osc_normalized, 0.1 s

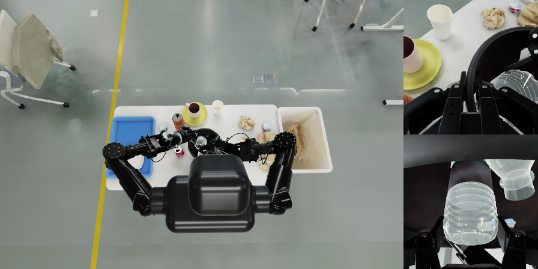R 319 27 234, 41 57 -71, -83 56 -3, 61. L 377 60 233, 42 -61 -67, -76 -64 11, 15. Camera 11 32 1375, 29 0 -96, -1 -100 0

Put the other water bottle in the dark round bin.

[0.006, 0.019, -0.032, -0.017, 0.015, -0.005, 0.55, 0.000, 0.000, 0.000, 0.000, 0.000, 0.000, 1.00]
